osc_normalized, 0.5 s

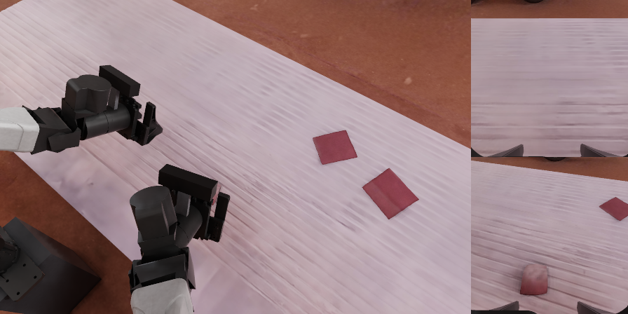R 337 9 89, 82 25 -51, 29 -96 0, 72. L 421 267 78, 85 0 -53, 1 -100 1, 71. Camera 183 -193 698, 41 32 -86, 62 -79 0

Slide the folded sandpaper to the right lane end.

[-0.024, 0.097, -0.080, 0.000, -0.001, 0.026, -0.98, -0.001, -0.004, -0.001, -0.002, -0.004, 0.002, -0.93]
